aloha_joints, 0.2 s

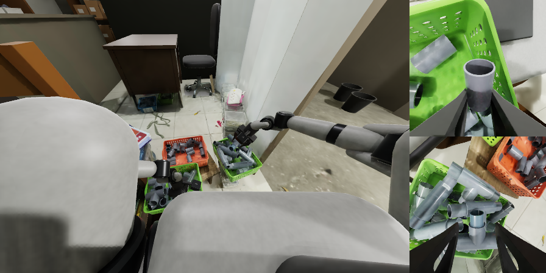R joints -43 53 -53 -95 -18 -25 -59, 485 -127 210, -1 42 -91, 67 68 31, 51. L joints -41 61 -88 -111 0 27 -45, 243 160 65, -31 -21 -93, -95 16 28, 29. Torso joints 200. Base. Camera 64 60 700, 69 -1 -72, 0 -100 1
[-0.722, 1.057, -1.544, -1.943, -0.005, 0.479, -0.783, 0.32, -0.746, 0.924, -0.927, -1.655, -0.311, -0.441, -1.022, 0.56, 0.200, 0.000, 0.000, 0.000]

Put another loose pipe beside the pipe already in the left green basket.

[-0.712, 1.048, -1.539, -1.927, -0.009, 0.474, -0.781, 0.00, -0.746, 0.924, -0.927, -1.655, -0.311, -0.441, -1.022, 0.57, 0.200, 0.000, 0.000, 0.000]
